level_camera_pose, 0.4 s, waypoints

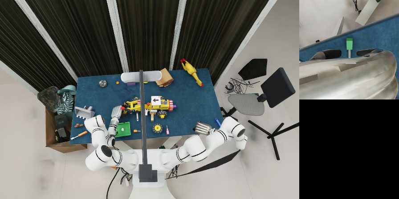R 371 1287 401, 6 98 18, -96 1 28, 31, tips -6 89 124, -20 116 148, -18 82 83, -33 77 73, -53 77 67. L -180 1300 555, 72 63 31, -26 -16 95, 8, tips -6 98 128, 14 106 155, 19 77 104, 39 77 99, 54 76 80. Camera 1356, 0 89 45, 100 0 0
R593822350506598518404501528031t500500500i500500500m500500500r500500500l500500500 L455825389572563531474484595008t500500500i500500500m500500500r500500500l500500500

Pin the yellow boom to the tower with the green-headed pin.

R593822351506598519404500527037t500501499i500499500 L455826389572562532472483595000
